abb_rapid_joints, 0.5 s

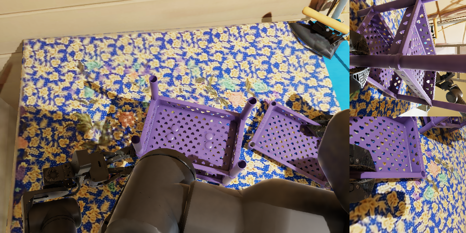R joints -38 -40 71 -55 -36 -6 49, 423 -156 26, 9 76 -65, 94 -28 -19, 11. L joints 34 17 31 -74 15 -38 -84, 170 323 108, 52 -78 -34, -83 -56 0, 18. Camera -23 197 1030, 34 7 -94, 24 -97 1
T_ROB_R: MoveAbsJ [-37.6,-39.8,71.3,-55.4,-36.5,-6.4,48.7], vmax, fine, tool0;
T_ROB_R: g_MoveTo 11.5;
T_ROB_L: MoveAbsJ [34.3,17.1,31.1,-74.3,15.3,-38.5,-84.3], vmax, fine, tool0;
T_ROB_L: g_MoveTo 17.6;

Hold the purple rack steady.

T_ROB_R: MoveAbsJ [-37.8,-40.1,71.4,-56.6,-36.3,-5.0,48.4], vmax, fine, tool0;
T_ROB_R: g_MoveTo 40.1;
T_ROB_L: g_MoveTo 0.0;
